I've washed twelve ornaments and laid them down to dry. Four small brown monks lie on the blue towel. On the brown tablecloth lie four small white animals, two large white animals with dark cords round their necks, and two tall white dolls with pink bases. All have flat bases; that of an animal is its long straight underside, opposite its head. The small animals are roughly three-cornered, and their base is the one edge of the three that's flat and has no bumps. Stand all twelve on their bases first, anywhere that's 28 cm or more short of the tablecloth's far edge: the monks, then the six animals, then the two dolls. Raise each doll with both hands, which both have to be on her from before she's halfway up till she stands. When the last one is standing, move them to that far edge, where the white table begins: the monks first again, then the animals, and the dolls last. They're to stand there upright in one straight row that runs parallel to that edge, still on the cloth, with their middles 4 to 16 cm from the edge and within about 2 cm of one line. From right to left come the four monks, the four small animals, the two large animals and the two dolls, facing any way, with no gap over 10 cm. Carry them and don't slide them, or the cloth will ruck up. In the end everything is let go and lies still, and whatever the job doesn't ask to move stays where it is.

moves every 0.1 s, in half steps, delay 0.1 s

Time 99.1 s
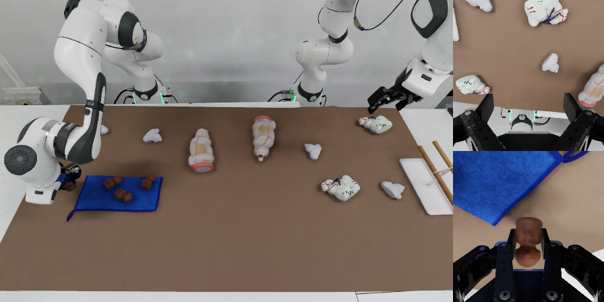C553 R362710368475590534426505433035e410607453 L623640393498598521401501485088e616586497

R440494519539490553490
R444492515539490553490
R450492511537490555490
R454490509537490557490
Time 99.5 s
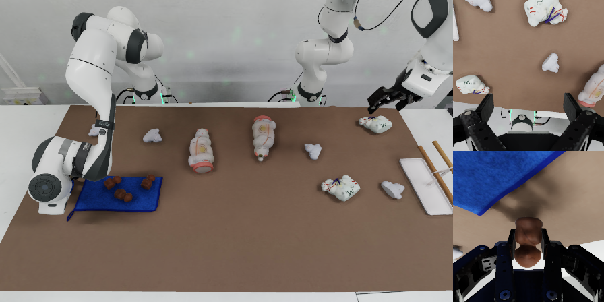C553 R356714372457576549429506430035e413616446 L623640393498598521401501485088e616586497

R462490501525492546490
R470486497515496534490
R474490496506498524490
R474496498500500518490
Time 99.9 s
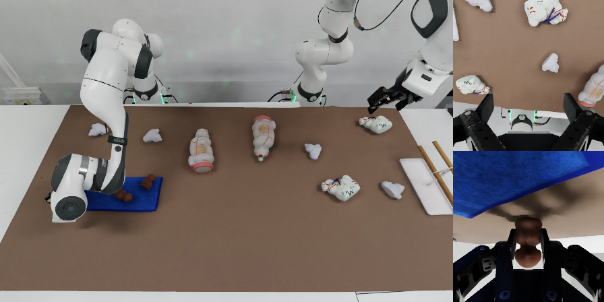C553 R354716373445562557432506427035e417625441 L623640393498598521401501485088e616586497

R474502498498500516490
R474508498498500516490
R474512498498500516490
R474512498498498516490
R474512498500498516490
R474512498500498516490
R474512498500498516490
R474512498498498516490
R474512498498498516490
R474512498498498516490
R474512498498498516490
R474506498498498516519
R474500498498498516519
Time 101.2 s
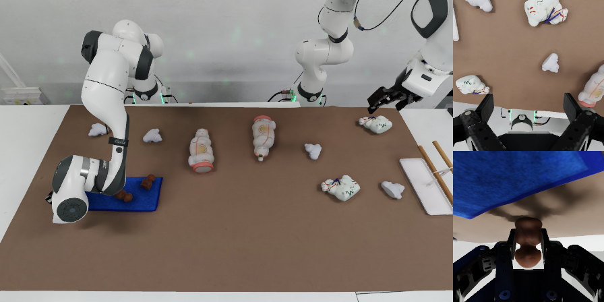C553 R354716373445561557431505428034e418626440 L623640393498598521401501485088e616586497

R474498498498498516519
R474494500500500516514
R488470490500500516500
R500448478498500514500
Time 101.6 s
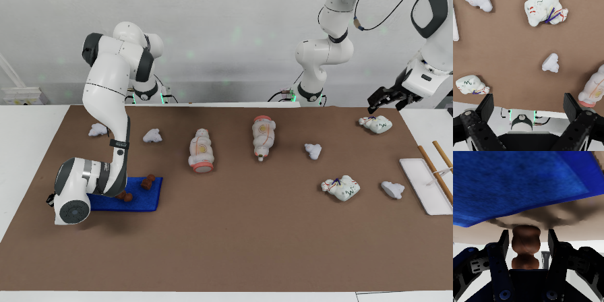C553 R354719373444560557432505427053e418628440 L623640393498598521401501485088e616586497

R521420458496500514500
R539402449498502514500
R561386439500498512500
R575378433500496510500
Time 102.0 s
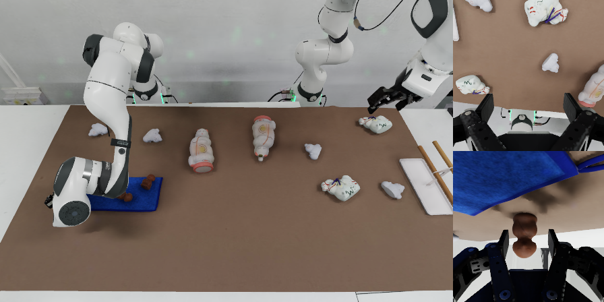C553 R358712368443560556432503427053e418629439 L623640393498598521401501485088e616586497

R581396447498490508500
R581414463496486506500
R580428481496484504500
R556440495498490506500
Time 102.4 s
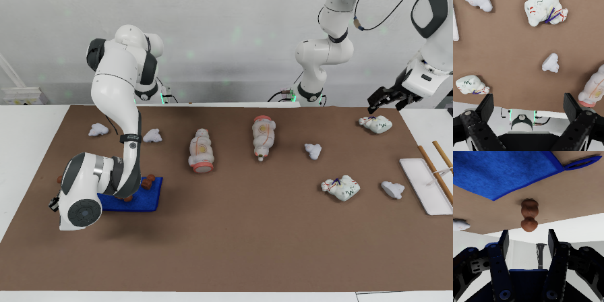C553 R372700359441562551436503423053e421631439 L623640393498598521401501485088e616586497

R558444505498488504505
R562446507496486502505
R574448509494482500500
R558452513494486502500
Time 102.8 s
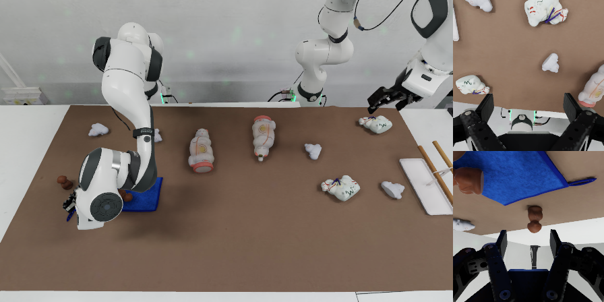C553 R383698357439564546442504418058e425629441 L623640393498598521401501485088e616586497

R560458517494484504500
R562464517494482504500
R568468515494480504500
R550468515494484506500
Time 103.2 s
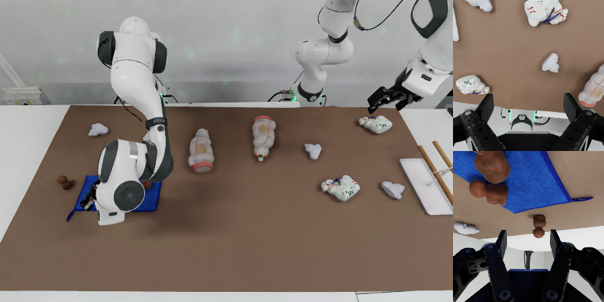C553 R396697356439568540450505414058e429625444 L623640393498598521401501485088e616586497

R552474515492482508507
R552480513492482508507
R558486513490482508507
R546484513490486508500
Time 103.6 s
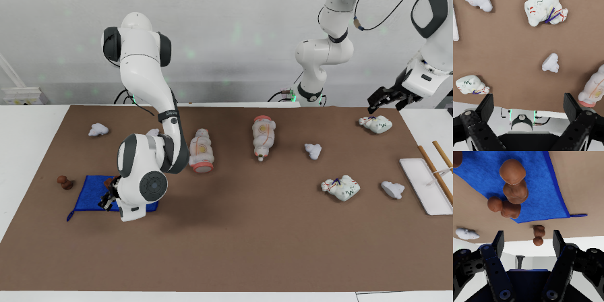C553 R408698356437571533459506409065e433622447 L623640393498598521401501485088e616586497

R534490513490488510500
R520494512492490510500
R510496512492492510500
R506494510492494510500
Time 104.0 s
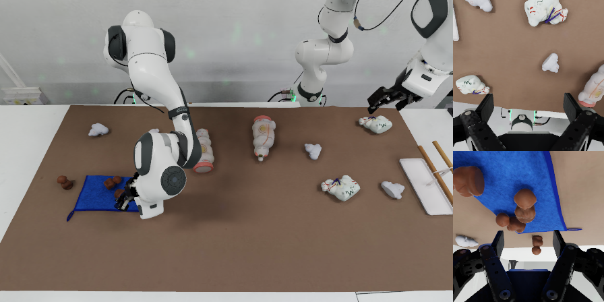C553 R417702356437572528465506406065e436621449 L623640393498598521401501485088e616586497

R502488510492496512500
R500484508490496512500
R498482508490496512500
R496482508490496512500
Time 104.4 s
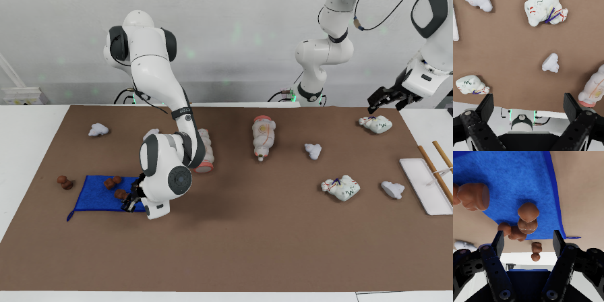C553 R420706356437573526468506405065e436621450 L623640393498598521401501485088e616586497

R494482508492496512500
R494480508492496512500
R492476508492498514500
R488474506492498514500
